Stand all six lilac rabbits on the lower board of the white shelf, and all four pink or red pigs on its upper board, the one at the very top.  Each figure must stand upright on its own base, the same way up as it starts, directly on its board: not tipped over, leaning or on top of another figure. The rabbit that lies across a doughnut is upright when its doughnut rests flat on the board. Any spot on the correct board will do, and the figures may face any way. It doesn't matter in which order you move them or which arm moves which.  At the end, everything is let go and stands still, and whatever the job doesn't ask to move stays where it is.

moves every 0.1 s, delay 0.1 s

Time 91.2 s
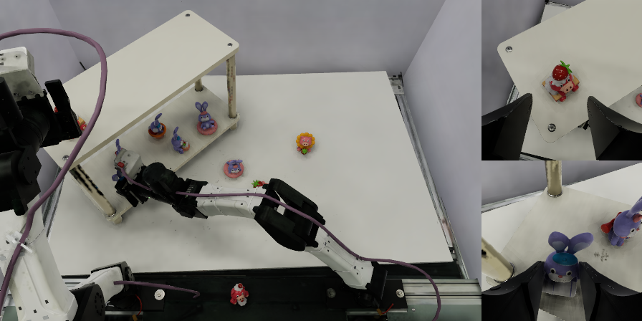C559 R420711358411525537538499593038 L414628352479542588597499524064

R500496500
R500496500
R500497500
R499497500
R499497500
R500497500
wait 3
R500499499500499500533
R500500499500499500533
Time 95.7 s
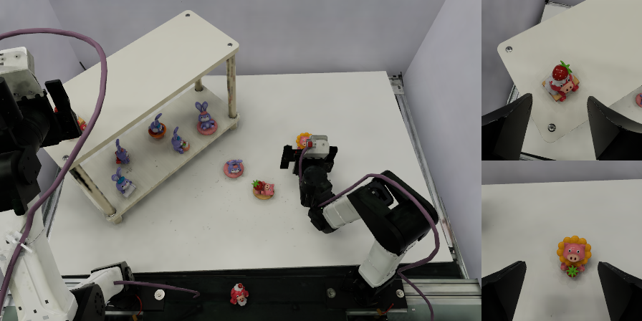C559 R548711390502507600600500498082 L414628352479542588597499524064

R511508501498505500500
R509506500499505500500
R510507500498505499500
R509507500498505499500
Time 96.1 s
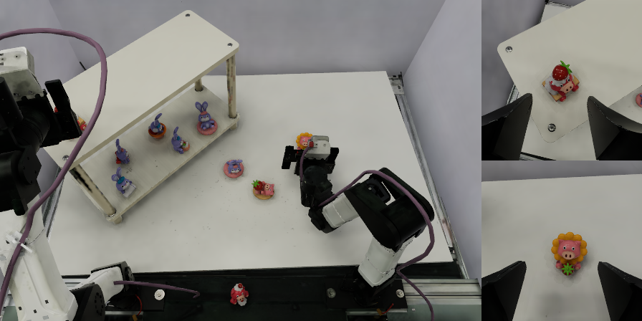C559 R549713390504508600600500496082 L414628352479542588597499524064

R508507500498504499500
R506507500498502499500
R504505500
R502503500
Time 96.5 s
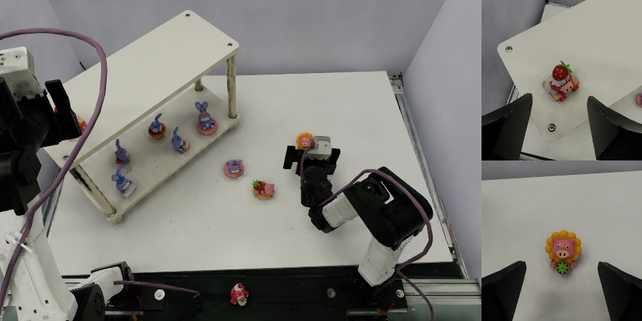C559 R551714391507508599600500493082 L414628352479542588597499524064

R500502499
R499502499
R499502499
R499502499
R499502499
R499502499
R499502499
R499502499
R499502499
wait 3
R500508509500501500500
R500515519500502500500
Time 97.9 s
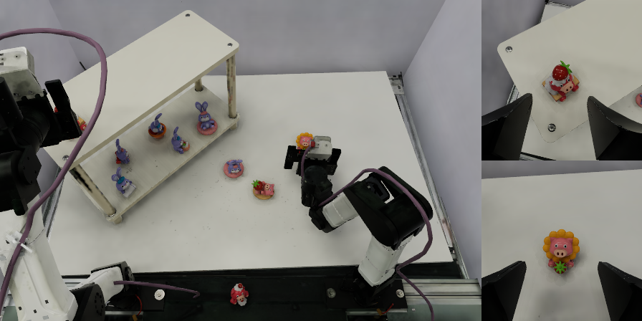C559 R551715391508509599600499492082 L414628352479542588597499524064

R501521530
R502516537503503502500
R501507536506501503500
R500502532507500504500
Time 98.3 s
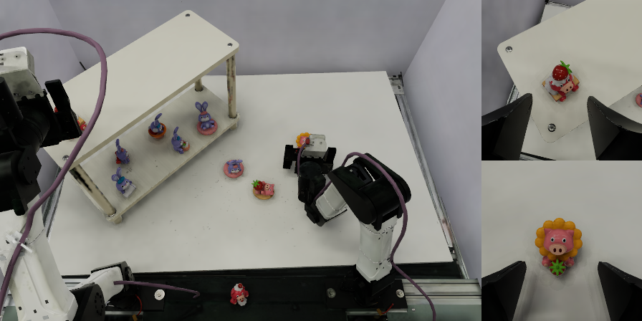C559 R552725397511515598599496490082 L414628352479542588597499524064

R499498525507499503500
R498496520507499503500
R498491514506500502500
R498489510506500502500
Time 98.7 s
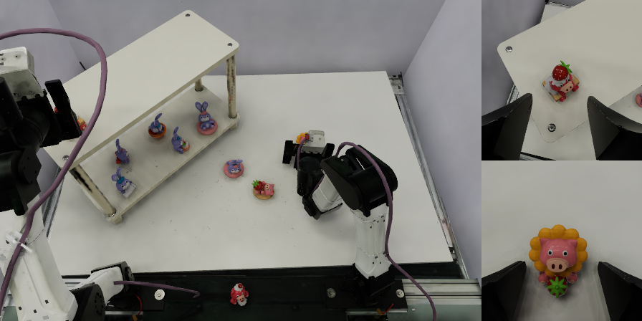C559 R553730404511514598599497490082 L414628352479542588597499524064

R499487508506500502500
R499487507506500502500
R499488507505500502500
R500488506505500501500
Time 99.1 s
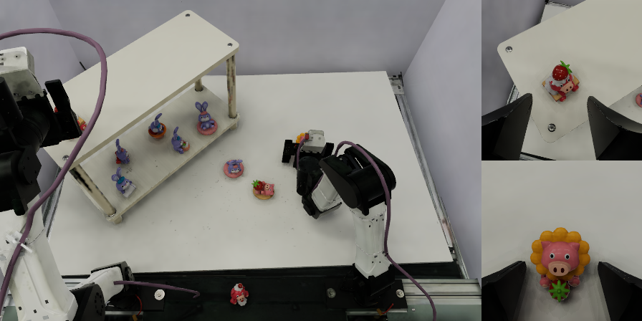C559 R552729404510513599599498490082 L414628352479542588597499524064

R500490506504500501500
R500493503
R500497502501500500460
R500499500500500499460
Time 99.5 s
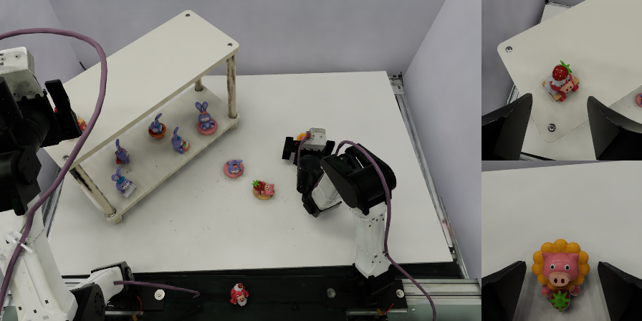C559 R552727406511509599599501489077 L414628352479542588597499524064

R500500500500500499460
R500501500500500499460
R500501500500500499460
R500501500500500500460
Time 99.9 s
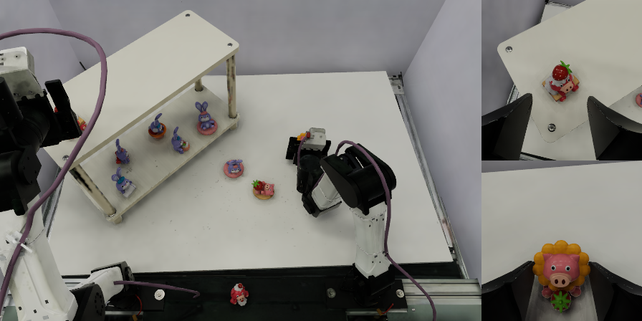C559 R552726406510509599599500489060 L414628352479542588597499524064

R500490499
R500480498
R500462498
R500445497
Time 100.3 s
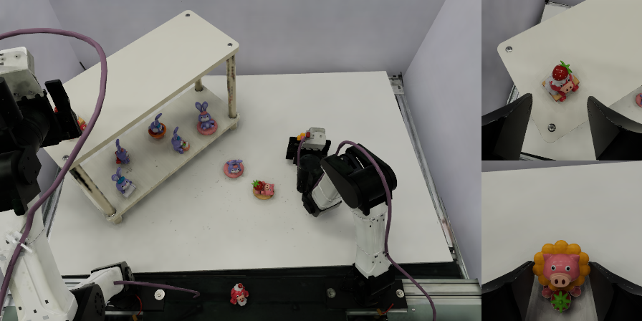C559 R552725406510509599599500490060 L414628352479542588597499524064

R500438496
R500443496
R500470496495500498490
R500492496493500497490
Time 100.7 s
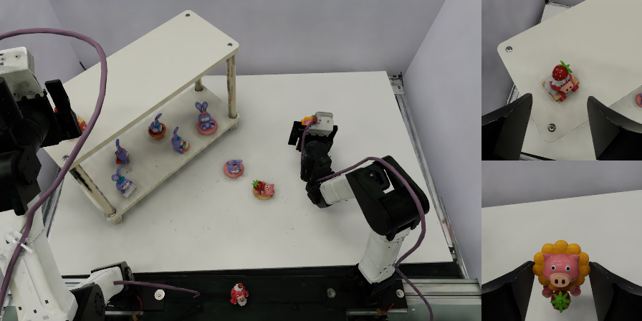C559 R552704406510503599599503490060 L414628352479542588597499524064

R501507495493500497490
R500510496494500497490
R500504497497500499490
R499501497
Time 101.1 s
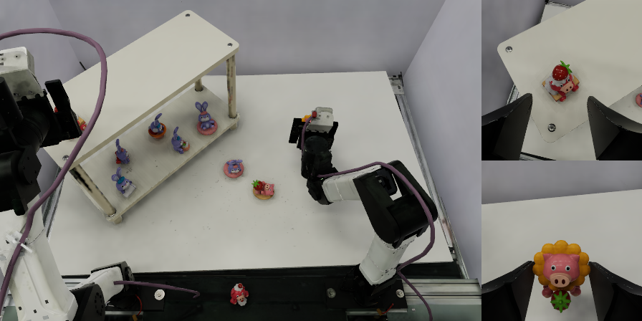C559 R552704406510508599599501490060 L414628352479542588597499524064

R499499498
R499497498
R499495499
R499494499
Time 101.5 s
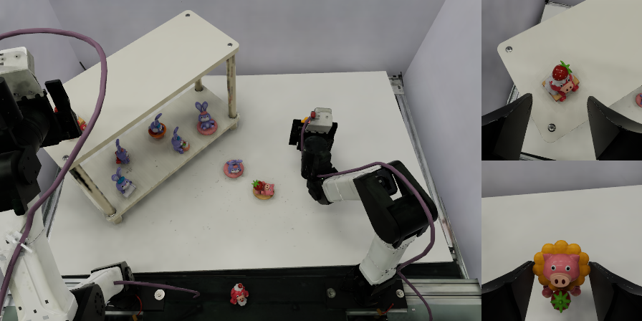C559 R552706405511510599599499490060 L414628352479542588597499524064

R499495499
R499497500
R500500500
hold
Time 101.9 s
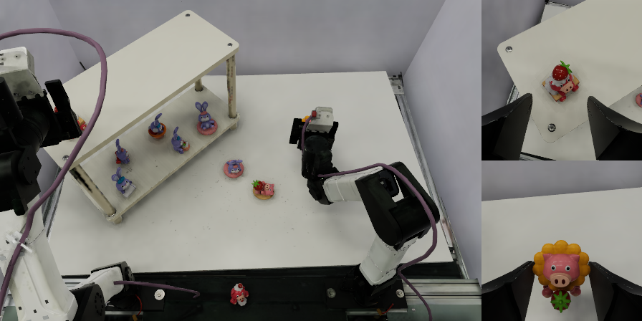C559 R552704405510509599599500490060 L414628352479542588597499524064

hold
R489487501500497500490
R478474503500493500490
R463456504500489500490
R451442504501485500490
R447441501499483499490
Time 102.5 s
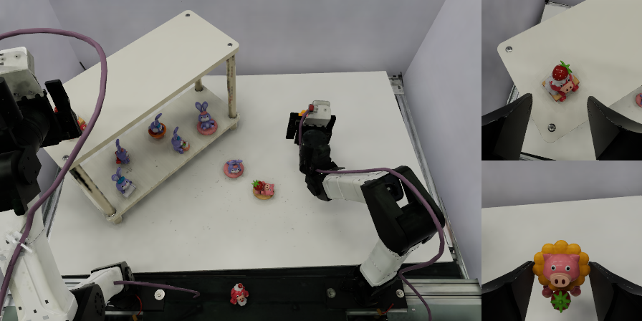C559 R547695407506507600600501494060 L414628352479542588597499524064

R447448498497481498490
R449454495494481496490
R449457493494481495490
R448455490494480494490
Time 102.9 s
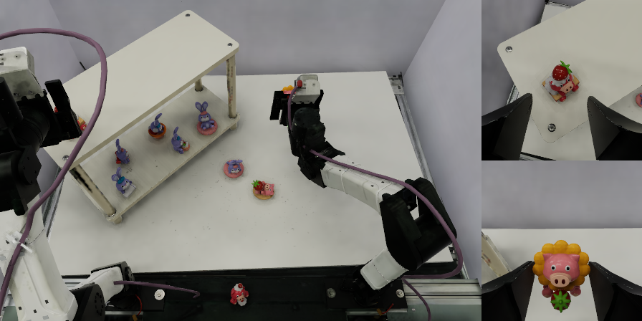C559 R532674407491503599599504509060 L414628352479542588597499524064

R448453488494480494490
R450452486495479494490
R451451485495479494490
R450454484495479494490
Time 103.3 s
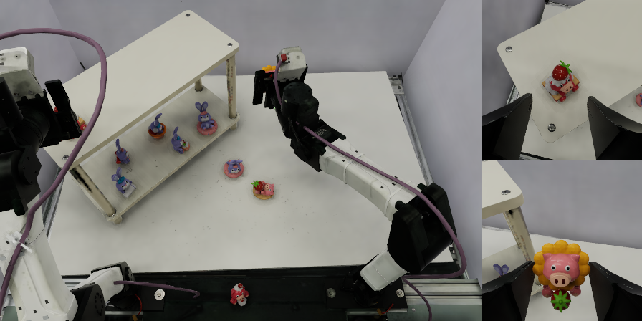C559 R517653405473503596596503526060 L414628352479542588597499524064

R448459484495478493490
R445468486494478492490
R444477488494477491490
R445488493494477491490
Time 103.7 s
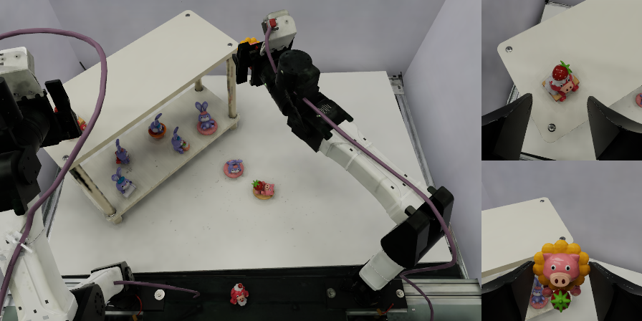C559 R504629400456499590590504544060 L414628352479542588597499524064

R447494496494477491490
R450511508494480491490
R451524517494483491490
R452539528494487491490
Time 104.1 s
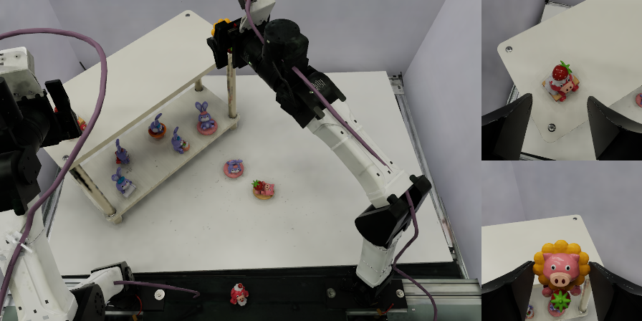C559 R490619400441500581581502559060 L414628352479542588597499524064

R453547535494491492490
R461548533495494494490
R468546527496496495490
R479538516498497496490
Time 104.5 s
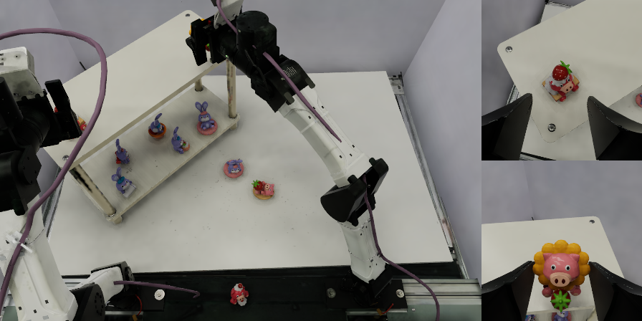C559 R478629410436506576576501565060 L414628352479542588597499524064

R486524510500497498490
R490514506502497499490
R492512505502497500490
R492510503502497500490
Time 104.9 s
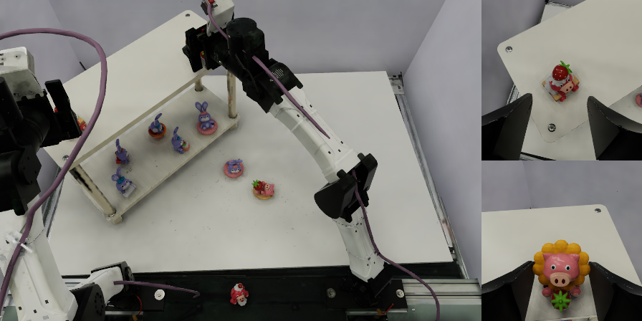C559 R475637413435510576576501565060 L414628352479542588597499524064

R494510502502497500490
R495502499502498500490
R496499498502498500490
R497499497
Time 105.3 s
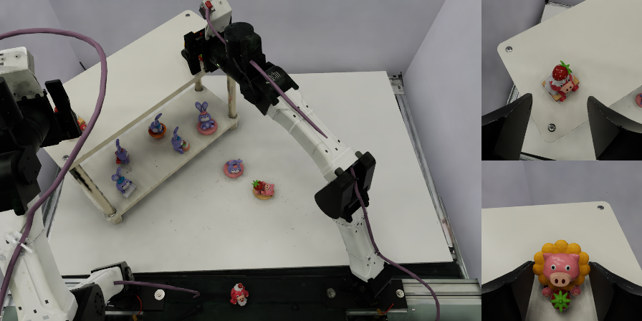C559 R474640414435510576576501565060 L414628352479542588597499524064

R498499498
R498499498
R498499498
R499499498
R498499498
R499499499
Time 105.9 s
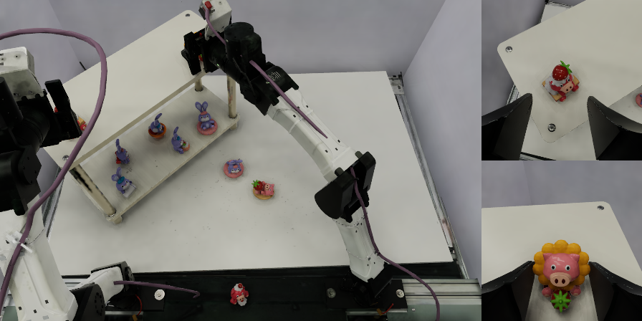C559 R474640414435510575576500565060 L414628352479542588597499524064

hold
hold
hold
hold
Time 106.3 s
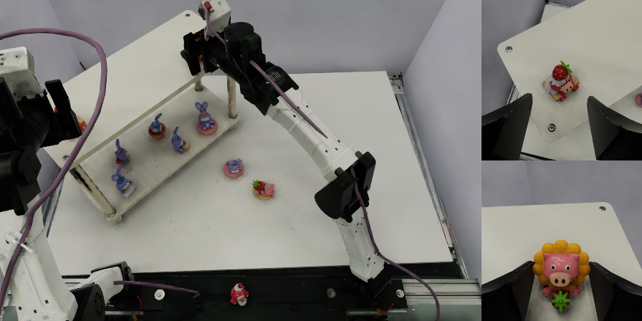C559 R473640414434510575575499566060 L414628352479542588597499524064

R500499500501500501524
R500499500501500501524
R500499500500500500523
hold
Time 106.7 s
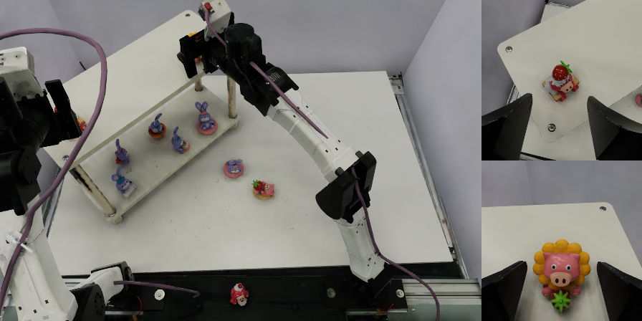C559 R473640414434509575575499566081 L414628352479542588597499524064

hold
hold
hold
R500505501
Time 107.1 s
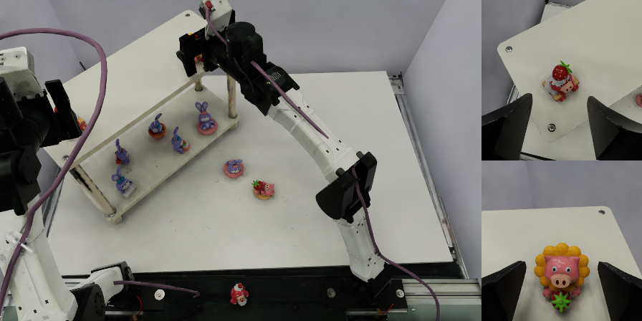C559 R473638414434507575575499566082 L414628352479542588597499524064

R499508501
R499509502
R499508502
R499507502
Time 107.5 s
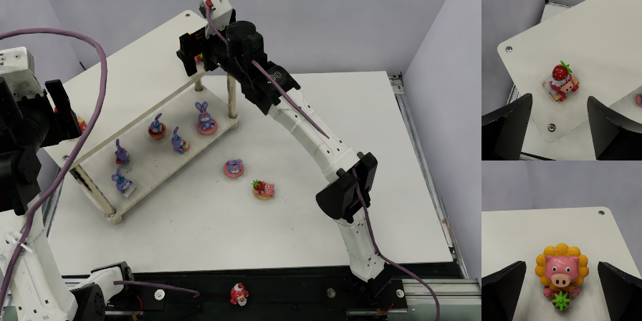C559 R474638413434508575575499566082 L414628352479542588597499524064

R498506502
R498505502
R498505502
R505498495 L512502491500503501500
R511491487 L524504482499505501500
R523479473 L536511479497508500500
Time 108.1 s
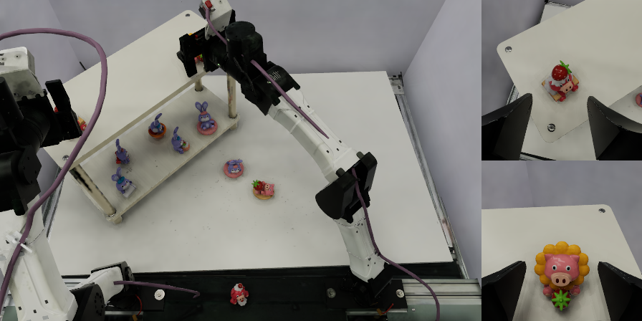C559 R474639413434509574575499566082 L416628352480543588598500522064

R534464460 L539516474495508500500
R546451455503502503500 L537524476494507499500
R552446456505503505500 L534531480492506500500
R563464463504506503500 L533537482492506500500
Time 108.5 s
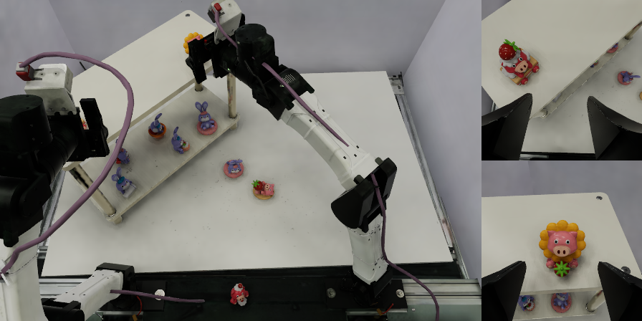C559 R483633402434512574575499566082 L434632344500544590600500500064

R569483473502509502500 L533538483493505500500
R575499483500511501500 L532540481494505500500
R577503487501512501500 L531538479497505499500
R568500487502511502500 L529539478499506499500
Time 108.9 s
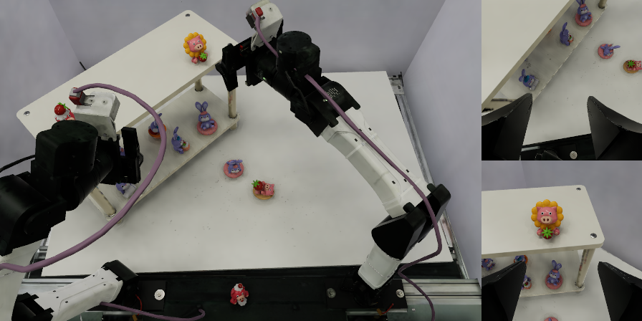C559 R501631395439513578579499562082 L447643339514551585599499484064

R559497485504510503500 L529540478500506498500
R546495487504508503500 L532540478502506497500
R539498490504507502500 L535539478503507495500
R525498495503505502500 L537540476504507494500
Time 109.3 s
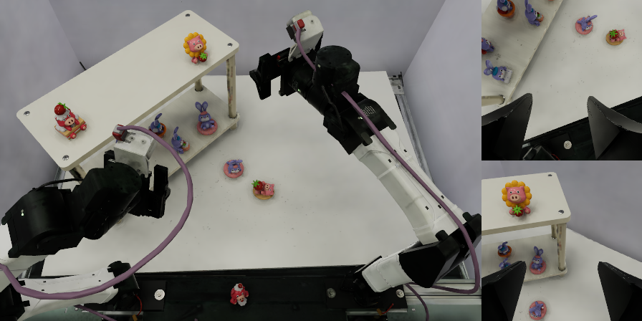C559 R518631390446512583584499554082 L460658329529555578594500466064

R516500499502503501500 L536540475505506493500
R508499500 L535539472506506492500
R507499501 L535539471507506492500
R507499501 L533538469507505491500
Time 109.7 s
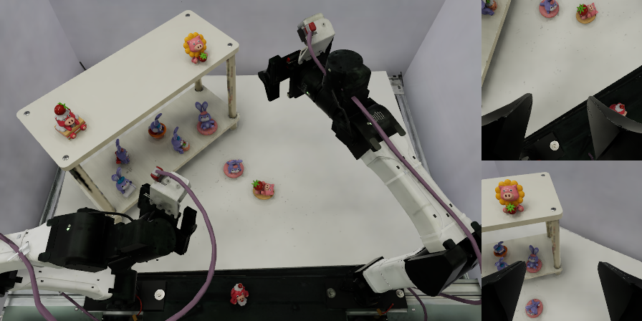C559 R521631389448511585585499552082 L473674318544555571586499448064

R507500501 L532538468508505490500
R506500500 L531539466508505490500
R504498499 L530541465509505490500
R502495498 L527539465509504488500
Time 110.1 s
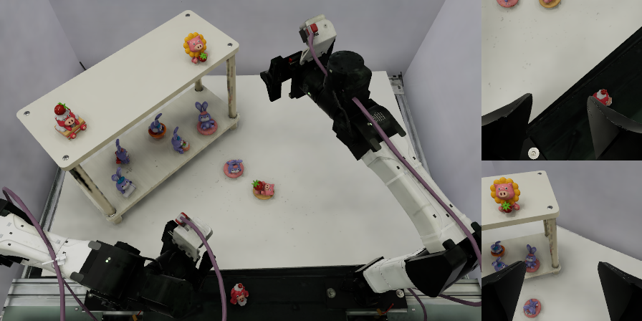C559 R523632390449511585586499551082 L483689304556551566577499436064

R501495499 L525538465509504487500
R500498499 L521532470509503486500
L519527476509502486500
L517523483509500485500
